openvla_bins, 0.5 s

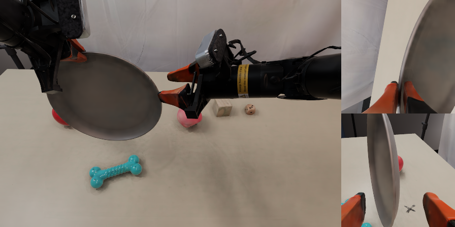R 0 -58 404, -88 -2 47, 34 -70 62, 62. L -173 -112 368, 21 2 98, 15 99 -6, 3. Camera 499, 2 -70 -71

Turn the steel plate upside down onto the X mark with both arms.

105 129 141 127 128 127 42 128 128 128 129 128 128 0
